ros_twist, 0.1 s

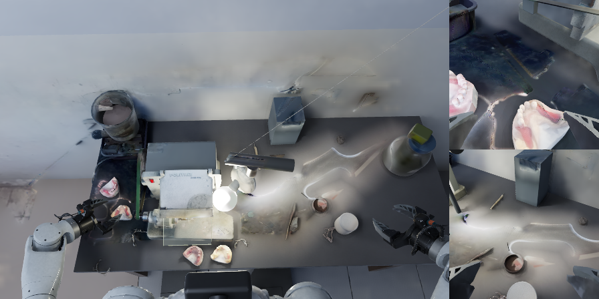R 260 -504 298, 69 41 -59, 50 -87 -1, 79. L 366 411 60, 57 -54 -62, -68 -73 1, 78. Camera 32 -14 1251, 44 -1 -90, -2 -100 0

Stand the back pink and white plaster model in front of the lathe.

right_twist: {linear: {x: 0.000, y: 0.000, z: 0.000}, angular: {x: 0.00, y: 0.00, z: 0.00}}
right_gripper: {position: 0.079}
left_twist: {linear: {x: 0.141, y: 0.124, z: 0.003}, angular: {x: 0.16, y: 0.12, z: 0.19}}
left_gripper: {position: 0.079}
